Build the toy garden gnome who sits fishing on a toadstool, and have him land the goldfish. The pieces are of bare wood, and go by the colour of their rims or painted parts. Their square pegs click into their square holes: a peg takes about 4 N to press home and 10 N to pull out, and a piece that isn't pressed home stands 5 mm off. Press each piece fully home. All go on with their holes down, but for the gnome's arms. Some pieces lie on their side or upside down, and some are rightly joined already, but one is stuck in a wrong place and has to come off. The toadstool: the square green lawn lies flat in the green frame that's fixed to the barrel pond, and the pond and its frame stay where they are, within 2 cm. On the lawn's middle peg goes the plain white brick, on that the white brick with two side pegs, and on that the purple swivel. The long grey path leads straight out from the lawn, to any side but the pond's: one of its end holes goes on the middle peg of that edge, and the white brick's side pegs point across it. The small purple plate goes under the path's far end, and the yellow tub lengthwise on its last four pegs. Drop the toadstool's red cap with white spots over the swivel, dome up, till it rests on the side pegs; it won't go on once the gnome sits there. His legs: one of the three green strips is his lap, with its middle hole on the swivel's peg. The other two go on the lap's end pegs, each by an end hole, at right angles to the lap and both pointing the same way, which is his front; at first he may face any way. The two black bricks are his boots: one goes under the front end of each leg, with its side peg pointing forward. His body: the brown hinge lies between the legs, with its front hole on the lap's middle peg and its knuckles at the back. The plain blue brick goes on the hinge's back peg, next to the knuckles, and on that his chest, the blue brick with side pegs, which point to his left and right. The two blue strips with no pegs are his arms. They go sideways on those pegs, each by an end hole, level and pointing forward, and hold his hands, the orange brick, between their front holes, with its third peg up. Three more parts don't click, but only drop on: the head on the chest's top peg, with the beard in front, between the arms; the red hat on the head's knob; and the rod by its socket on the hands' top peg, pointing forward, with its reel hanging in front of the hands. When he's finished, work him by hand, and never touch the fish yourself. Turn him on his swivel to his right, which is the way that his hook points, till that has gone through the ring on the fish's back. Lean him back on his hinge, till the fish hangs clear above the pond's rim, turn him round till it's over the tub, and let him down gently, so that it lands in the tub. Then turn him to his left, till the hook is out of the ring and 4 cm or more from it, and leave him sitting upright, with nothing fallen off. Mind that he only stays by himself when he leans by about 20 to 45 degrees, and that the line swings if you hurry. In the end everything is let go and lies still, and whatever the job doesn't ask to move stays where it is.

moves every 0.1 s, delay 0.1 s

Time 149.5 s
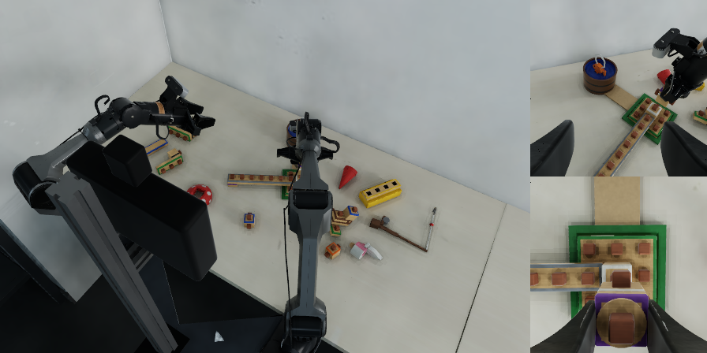C553 R527767461502596526600499494031 L460711460574550545556492418057

R499515506
R499516505
R499516504
R499515502
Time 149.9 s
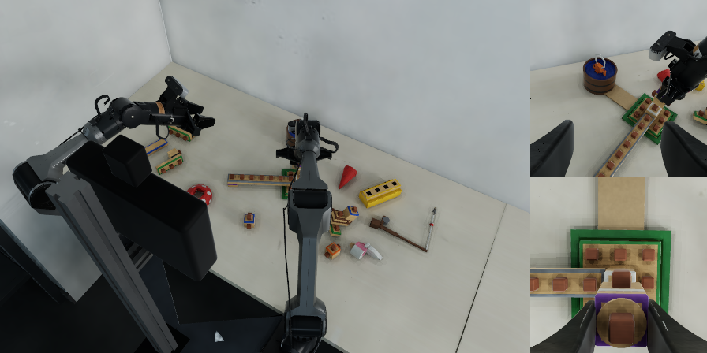C553 R527768462502596527600499495031 L460711460574550545556492418057

R500513502
R499511502
R499509501
R499509501
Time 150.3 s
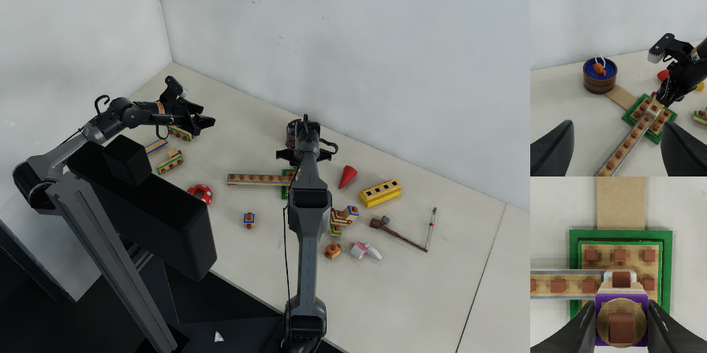C553 R527770462502596527600499495031 L460711460574550545556492418057

R499508501
R500507501
R500505501
R500502500
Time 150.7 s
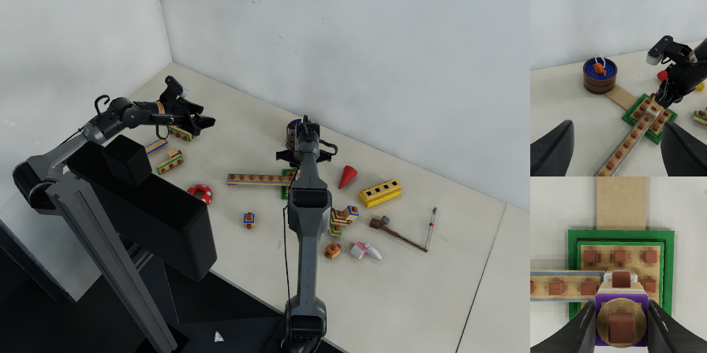C553 R527772462502596527600500495031 L460711460574550545556492418057

hold
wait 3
R500502500
R500504500
R500505500
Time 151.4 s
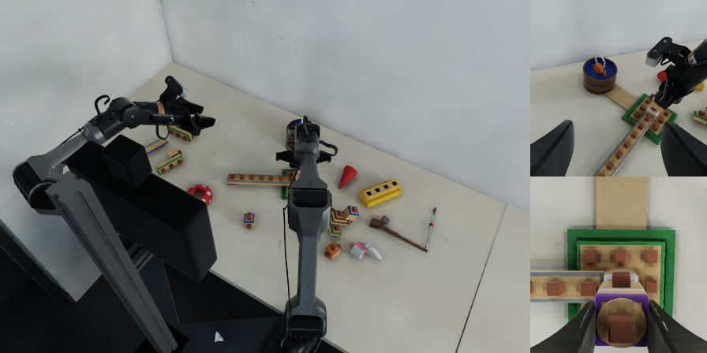C553 R527772462502596527600500495031 L460711460574550545556492418057

R500505500
R500505500
R500505500
R500506501
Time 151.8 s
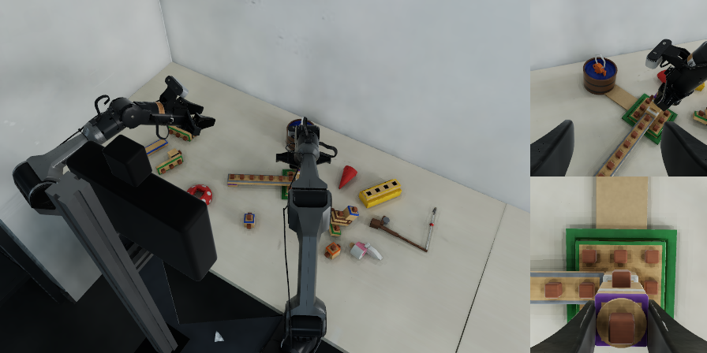C553 R527774462502596527600500495031 L460711460574550545556492418057

R500506501
R500505500
R500505500
R500505500
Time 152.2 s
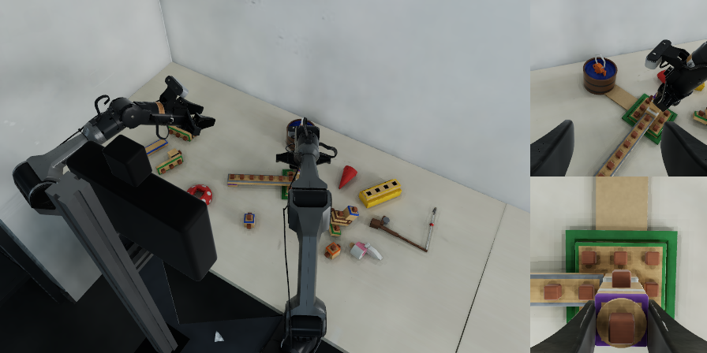C553 R527774463502596528600500495031 L460711460574550545556492418057

R499505499
R500504498
R500502498
R500501498
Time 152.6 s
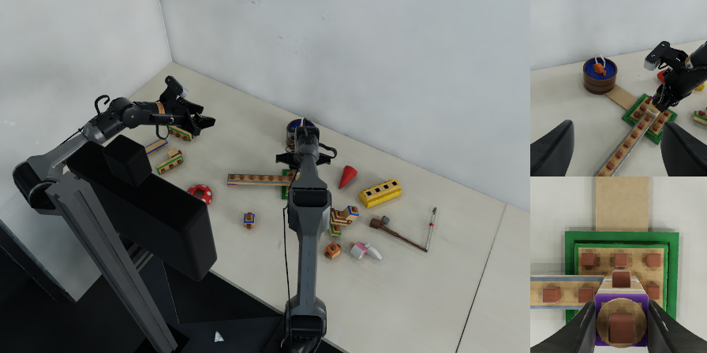C553 R527775463502596528600500495031 L460711460574550545556492418057

R500501498
R500501498
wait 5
R500503499
R500506501499500500490
R500511499497500500490
R500516496495500500490
R500519495495500500490
R500521493494500501490
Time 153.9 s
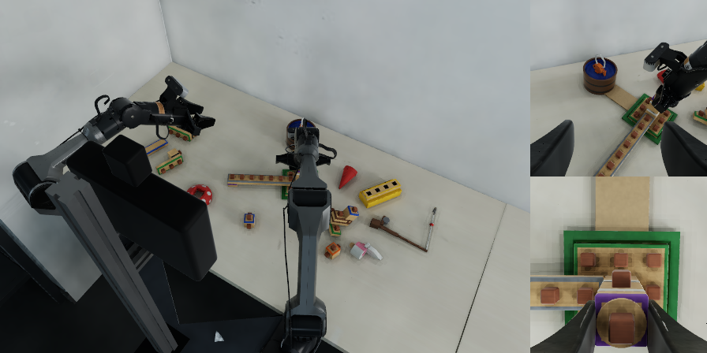C553 R527776463502596527600500495031 L460711460574550545556492418057

R500519493496500501490
R500516494498500500490
R499517494495500500490
R499517493490500500490
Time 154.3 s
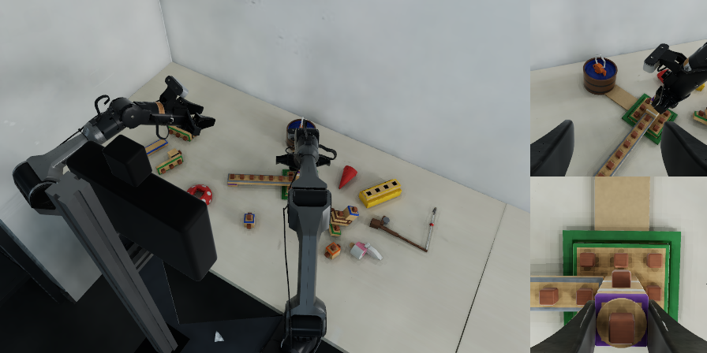C553 R527777463502596527600500495031 L460711460574550545556492418057

R500516494492500501490
R501516494495500503490
R500517493497500500490
R498517493496500498490
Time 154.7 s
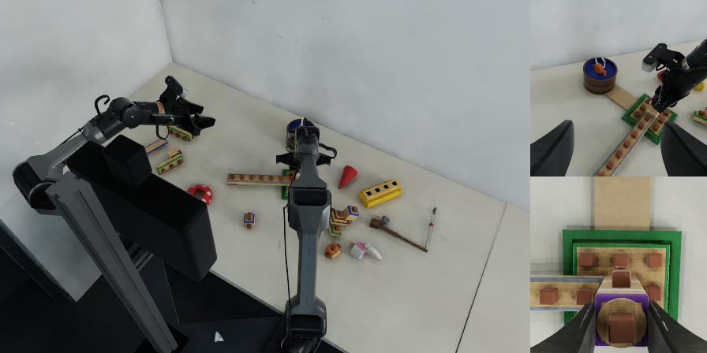C553 R527777463501597526600500495031 L460711460574550545556492418057

R499517493496501499490
R501516493496501501490
R501507498499501501490
R501498502501501500490
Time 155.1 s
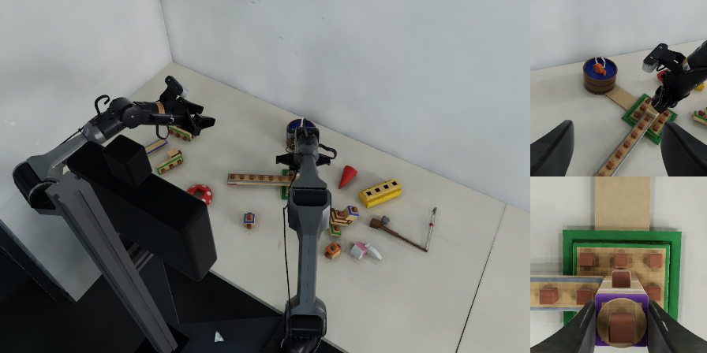C553 R527777463502596526600500496031 L460711460574550545556492418057

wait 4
R501500500501501500520
R500500500501501500520
R500500501501500500516
R501496503
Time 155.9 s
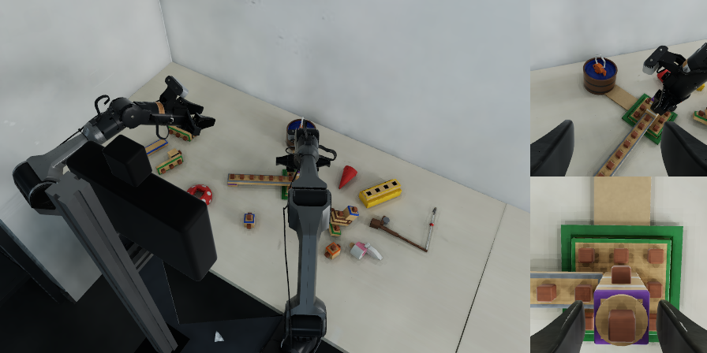C553 R527778462502597525600500495048 L460711460574550545556492418057

R501496504
R500496504
R500496504
R500488500 L511505491498503497500
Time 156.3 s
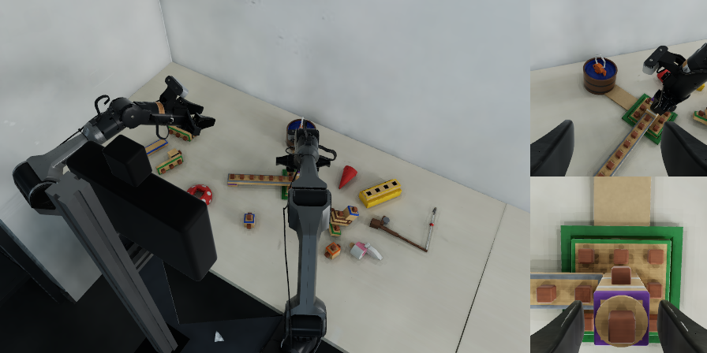C553 R527778462502597525600500495049 L460711460574550545556492418057

R500481497 L522509481495507493500
R500477496 L527513478493508492500
R503470493500503499500 L528518474491509491540
R507465492501506499500 L529522472490509491540
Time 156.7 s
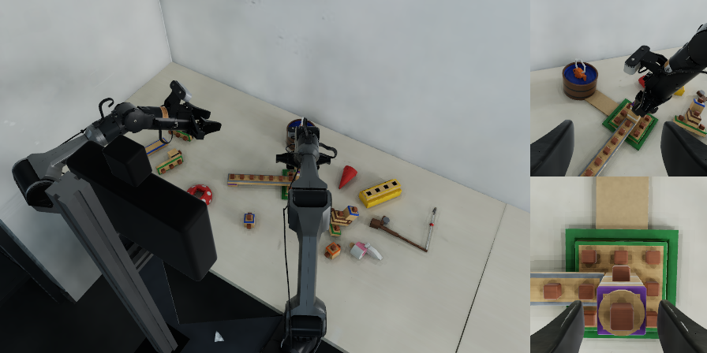C553 R527774462502596527600500495049 L466712455580546539550485415064

R509465491501507498500 L526522473490508492527
R515472492502510496529 L524525473489506493508
R521481493502513495529 L522529472488504493500
R523488493502515495516 L520530474488503494500
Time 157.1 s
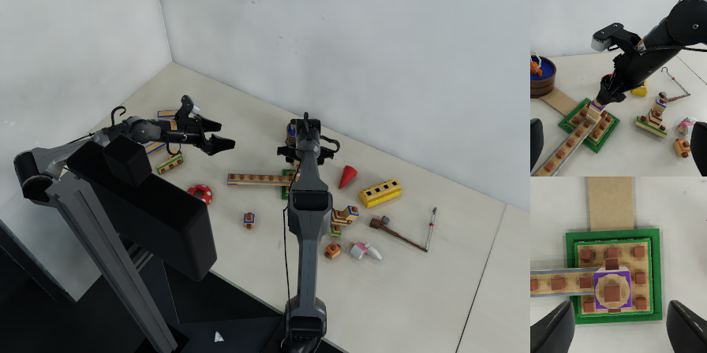C553 R529764461506595529599498487069 L474718446587540527540471413097

R525492492502516495500 L515535476487500496500
R527494492502517494500 L511539478486498497500
R527495494503516494500 L507540480487498499500
R527495495504516494500 L502544484489496502500
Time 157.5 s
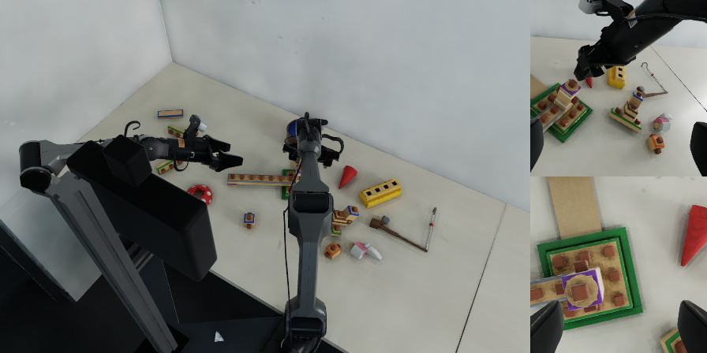C553 R535762459516594529596493471077 L479728438590538521538457418097

R527496494504516494500 L497546487490494504500
R527496494504516494500 L495545489491493504500
R528496493505516494500 L490546492493492507500
R528497493506516494500 L486547495495491509500
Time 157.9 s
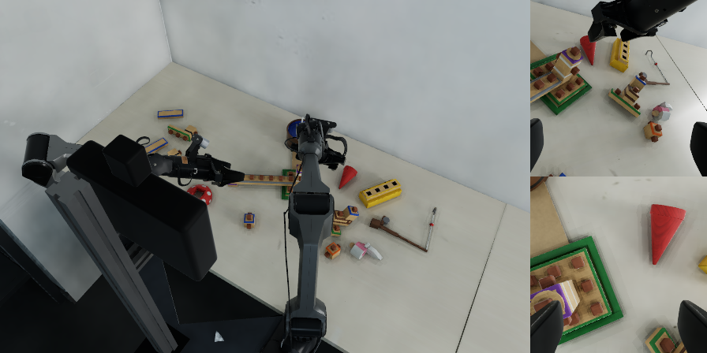C553 R542761457526592529589489456077 L478740433588542522543449426097

R527497493506516494500 L483546497497492510500
R527498493506516494500 L480546499498492511500
R528498493506516494500 L477545500499493512500
R527499493506515494500 L477542501500493512500
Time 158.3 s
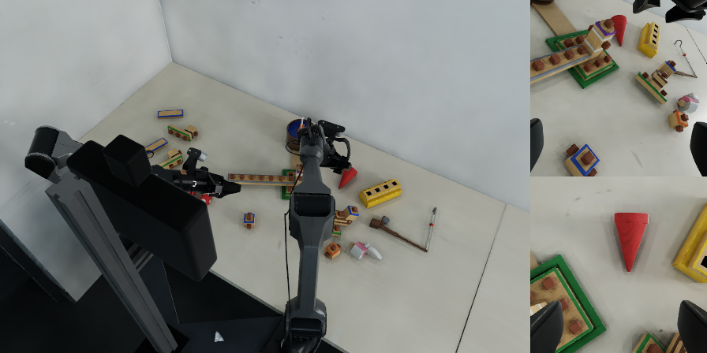C553 R548762455536588529579487441077 L473753433582550529555450433097

R527499492507515493500 L473542503501492513500
R527500491507515493500 L471541505503492513500
R526500492507514493500 L470539506503493513500
R527502491508514494500 L468537508504493514500
